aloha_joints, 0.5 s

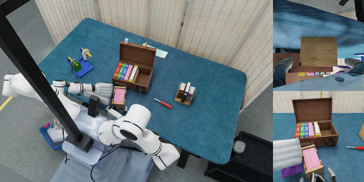R joints 0 -117 36 -68 154 54 -50, 226 -4 58, 81 30 -50, -35 94 -1, 96, tips -5 69 144, -12 153 152, -15 87 76, -34 78 72, -51 80 66. L joints 0 -97 -33 -118 16 13 185, 278 102 82, 30 17 -94, 33 -94 -6, 17, tips 1 95 119, 21 114 147, 21 87 84, 37 78 73, 54 80 67. Camera -237 -341 1155, 48 22 -85, 42 -91 1
[-0.002, -1.696, -0.579, -2.066, 0.272, 0.235, 3.233, 0.16, 0.001, 0.095, 0.119, 0.021, 0.114, 0.147, 0.021, 0.087, 0.084, 0.037, 0.078, 0.073, 0.054, 0.080, 0.067, -0.006, -2.035, 0.628, -1.185, 2.685, 0.950, -0.878, 0.92, -0.005, 0.069, 0.144, -0.012, 0.153, 0.152, -0.015, 0.087, 0.076, -0.034, 0.078, 0.072, -0.051, 0.080, 0.066]

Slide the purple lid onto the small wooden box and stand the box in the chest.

[-0.002, -1.696, -0.579, -2.066, 0.272, 0.235, 3.233, 0.00, 0.001, 0.094, 0.119, 0.021, 0.114, 0.147, 0.021, 0.087, 0.084, 0.037, 0.078, 0.073, 0.054, 0.080, 0.067, 0.031, -2.073, 0.651, -1.122, 2.690, 0.961, -0.872, 0.99, -0.005, 0.069, 0.144, -0.012, 0.153, 0.152, -0.015, 0.087, 0.076, -0.034, 0.079, 0.072, -0.051, 0.080, 0.066]
